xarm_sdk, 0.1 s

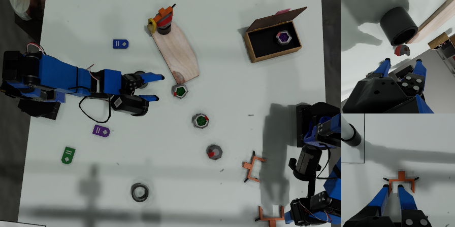R -210 -271 78, -37 6 -93, -12 99 12, 16. L 42 58 52, 11 -83 -55, 85 -21 48, 45. Camera -118 1 722, 16 2 -99, 12 -99 0
right.set_servo_cartesian([-210.0, -271.1, 77.8, 172.9, -20.7, -170.4])
right.set_gripper_position(119)
left.set_servo_cartesian([42.1, 57.8, 52.0, 138.6, 42.8, 45.5])
left.set_gripper_position(340)

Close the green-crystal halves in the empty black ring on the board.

right.set_servo_cartesian([-210.0, -270.9, 77.8, 172.9, -20.7, -170.4])
right.set_gripper_position(124)
left.set_servo_cartesian([42.4, 58.0, 52.0, 138.6, 42.8, 45.5])
left.set_gripper_position(348)
